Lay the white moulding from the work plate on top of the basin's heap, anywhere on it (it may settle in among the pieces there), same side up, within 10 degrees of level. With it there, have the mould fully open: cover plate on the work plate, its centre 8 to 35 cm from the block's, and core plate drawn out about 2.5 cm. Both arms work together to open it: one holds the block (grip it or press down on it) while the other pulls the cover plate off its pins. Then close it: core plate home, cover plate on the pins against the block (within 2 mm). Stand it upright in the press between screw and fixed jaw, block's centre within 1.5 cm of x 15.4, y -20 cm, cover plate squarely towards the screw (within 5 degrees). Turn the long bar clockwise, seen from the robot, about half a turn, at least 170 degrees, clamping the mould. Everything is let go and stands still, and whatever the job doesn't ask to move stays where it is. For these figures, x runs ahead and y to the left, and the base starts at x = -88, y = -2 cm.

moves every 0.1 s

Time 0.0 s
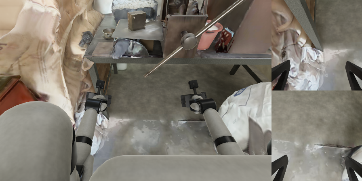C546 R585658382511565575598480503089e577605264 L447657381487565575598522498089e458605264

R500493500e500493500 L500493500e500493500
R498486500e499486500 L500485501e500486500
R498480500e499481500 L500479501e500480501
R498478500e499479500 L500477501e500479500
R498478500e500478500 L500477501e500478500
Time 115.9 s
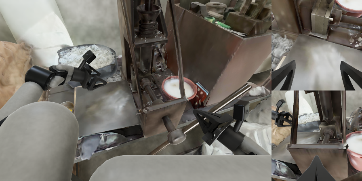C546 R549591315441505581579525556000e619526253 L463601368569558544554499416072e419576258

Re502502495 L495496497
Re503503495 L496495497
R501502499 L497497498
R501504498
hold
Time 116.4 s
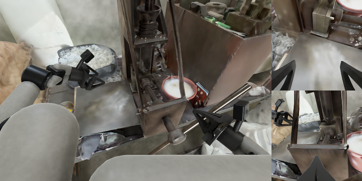C546 R549591315441505581579525556000e619526252 L461600367568558545555499417072e418576257

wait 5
R512505504
R522511508
R528514510
R524514508
R527521509
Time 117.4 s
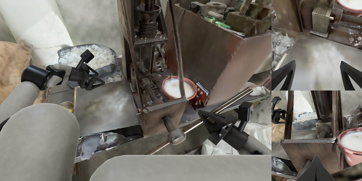C546 R557597318439505579578526558000e619528252 L461600367568558545555499417072e418575257

R528525511
R520518508
R515520507
R514525506
R515530505
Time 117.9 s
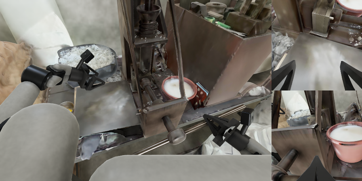C546 R566608321440505580578525557000e620537256 L461600367568558545555499417072e418575257

R512533504
R508534503
R505532503
R501533501
R497534500
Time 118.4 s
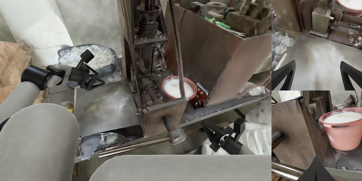C546 R569625322441506580579525556000e618551259 L461600367568558545555499417072e418575257

R494533499e494534498
R489532497e493534496
R485534492
R484534490
R480531490
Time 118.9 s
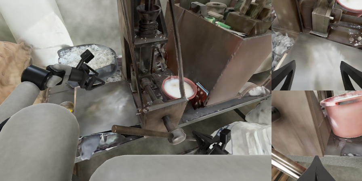C546 R564641320441506580579525556000e613566259 L461600367568558545555499417072e418575257

R476527491
R477523493
R473519491
R470516491
R471514491
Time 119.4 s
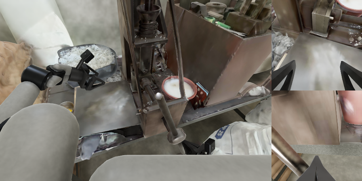C546 R551651316441506581579525556000e606578259 L461600367568558545555499417072e418575257

R468510490e489519492
R466508489e490517489
R467505488
R464500487
R463496488
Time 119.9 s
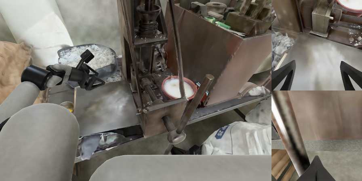C546 R537654311442506581580524555000e602585255 L461600367568558545555499417072e418575257

R465493488e496510485
R465488488e499509480
R465484486
R470483487
R474482488
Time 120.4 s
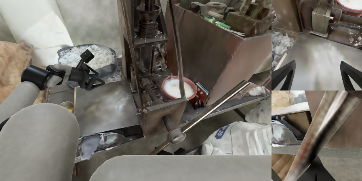C546 R520648306441506581579525556000e601589246 L461600367568558545555499417072e418575257

R477481489
R483482491
R486484492
R490487495
R494489498
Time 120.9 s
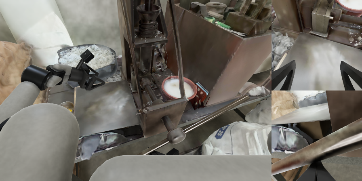C546 R513640303441506581579526556000e601591236 L461600367568558545555499417072e418575257

R497494499
R499497500e499501494
Re499501495
hold
hold
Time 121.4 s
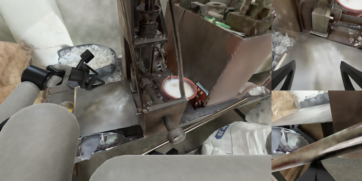C546 R512639303441506581579526556000e601591234 L461600367568558545555499417072e418575257

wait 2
R507502493
R513504486
R515504483
R509503490e501498479
R508502493e499499476
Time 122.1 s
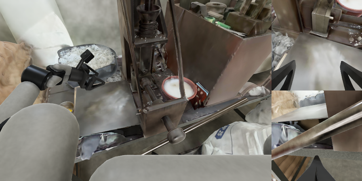C546 R518640299441505581579524556000e603589230 L461600367568558545555499417072e418575257

R505501488
R504503485
R506501492
R506500495e498499482
R506501494e497499479
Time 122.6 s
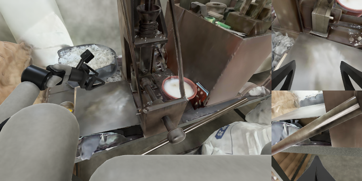C546 R520641296441505580579524557000e603588224 L461600367568558545555499417072e418575257

R503502490
R501503490
R502500496
R502499499
hold
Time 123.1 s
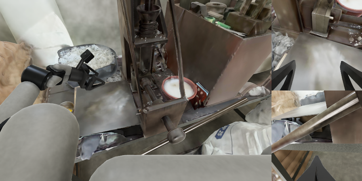C546 R521642293440506580579525557000e603587221 L461600367568558545555499417072e418575257

Re498500495
Re498500495
hold
hold
hold
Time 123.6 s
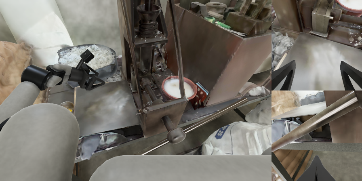C546 R521642293440506580579525557000e602587220 L461600367568558545555499417072e418575257

hold
R499499500500500501540
R500499500500500501540
R500499500500500501540
R500499500500500500520
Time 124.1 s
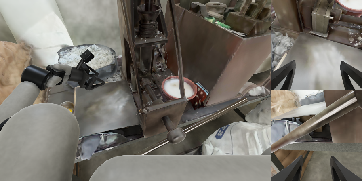C546 R521642293440506580578526557046e602587220 L461600367568558545555499417072e418575257

R501500500500500500507
hold
hold
hold
hold
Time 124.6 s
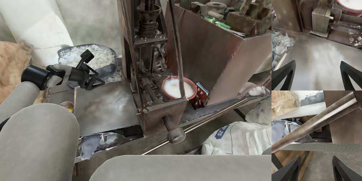C546 R521642293440506580578526556049e602587220 L461600367568558545555499417072e418575257

hold
hold
hold
hold
hold
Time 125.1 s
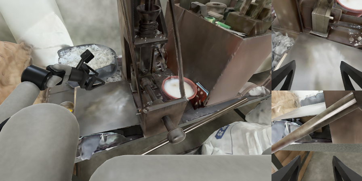C546 R521641293441505580578526556049e602587220 L461600367568558545555499417072e418575257

hold
hold
hold
hold
hold
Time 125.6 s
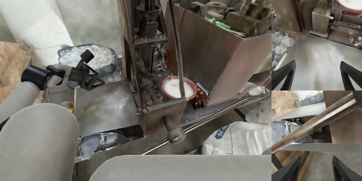C546 R521641293441505580578526556049e602587220 L461600367568558545555499417072e418575257

done
